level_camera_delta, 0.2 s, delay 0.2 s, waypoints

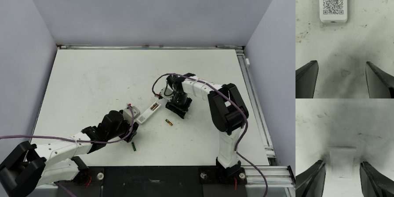R 177 933 465, 0 100 0, 49 0 87, 37. L -83 891 364, 55 63 54, 72 -3 -70, 56. Camera 945, 0 86 51, 100 1 0

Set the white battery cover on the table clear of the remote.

R500504498499501499468 L501500499501500500500
